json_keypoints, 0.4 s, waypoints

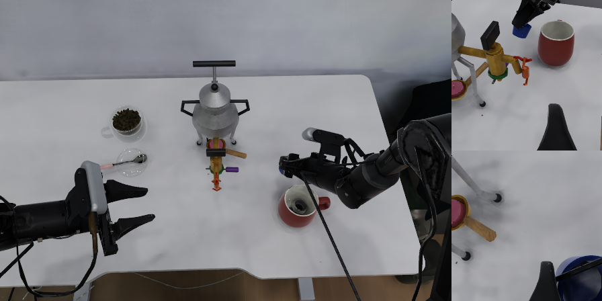R 373 -184 112, 61 32 -73, 0 -92 -40, 51. L 222 133 260, 28 -86 -42, -95 -31 0, 43. Camera -1 0 850, 49 -2 -87, -4 -100 1
{"right": {"points": [300.7, -221.9, 199.8, 373.4, -151.0, 126.5, 373.6, -216.2, 98.2]}, "left": {"points": [188.7, 237.0, 310.6, 191.8, 123.6, 260.4, 251.8, 142.9, 260.1]}}

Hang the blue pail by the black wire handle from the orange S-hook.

{"right": {"points": [286.2, -195.1, 197.3, 350.5, -125.4, 122.1, 361.6, -152.3, 113.0]}, "left": {"points": [188.6, 236.9, 310.8, 191.9, 123.6, 260.4, 252.1, 143.1, 260.1]}}
